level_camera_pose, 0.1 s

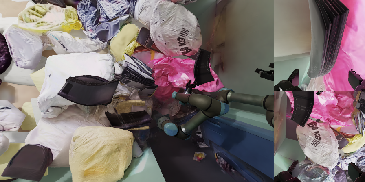R 779 650 106, -15 88 45, -95 0 -32, 88. L 813 1434 75, 47 7 88, -15 99 0, 87. Camera 1496, 10 99 -4, 99 -10 0
R695662276485588545405500468088 L703858269547507588485599500087

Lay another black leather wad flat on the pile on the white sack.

L704858270546506588485599501060
